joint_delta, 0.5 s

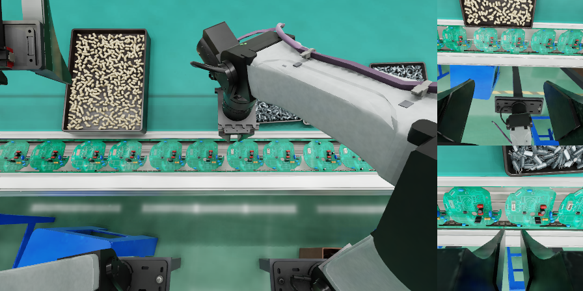R joints 31 103 76 -51 6 30, 296 -29 81, 24 3 -97, 2 -100 -2, 19. L joints 12 86 111 -88 4 10, 273 260 312, 46 2 -89, 2 -100 -1, 87. Camera 54 0 555, 41 1 -91, 1 -100 -1

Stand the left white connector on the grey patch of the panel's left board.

R499479513493499499501
